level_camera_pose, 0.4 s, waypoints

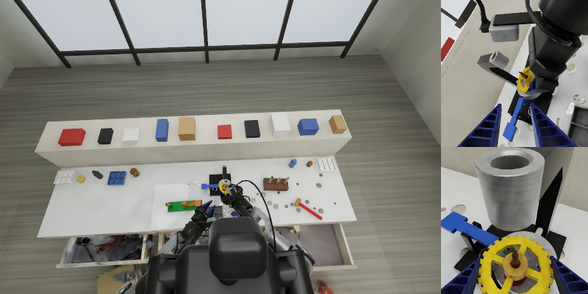R 25 1238 411, -50 42 76, 83 0 56, 76. L -46 1138 284, 55 30 78, 43 70 -57, 34. Camera 1317, 0 87 49, 100 0 0
R506809353450542576583500556076 L488784321555530578543570443034

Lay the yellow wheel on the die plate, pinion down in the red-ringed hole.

R506810353450541576583500555035 L488784321554530578543570443034
